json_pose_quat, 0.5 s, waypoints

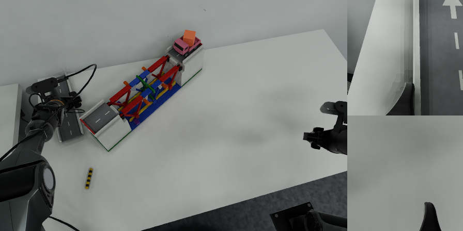R 206 -395 126, 37 -17 -91, -42 -91 0, 44. L 578 327 20, 66 10 -75, 15 -99 0, 76. Camera 98 54 740, 41 -11 -90, -26 -97 0
{"right": {"position": [0.206, -0.395, 0.126], "rotation": [0.047, 0.956, -0.209, 0.202], "gripper": 0.044}, "left": {"position": [0.578, 0.327, 0.020], "rotation": [0.025, -0.931, -0.071, -0.356], "gripper": 0.076}}

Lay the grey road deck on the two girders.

{"left": {"position": [0.552, 0.341, 0.198], "rotation": [0.021, -0.901, -0.046, -0.431], "gripper": 0.065}}
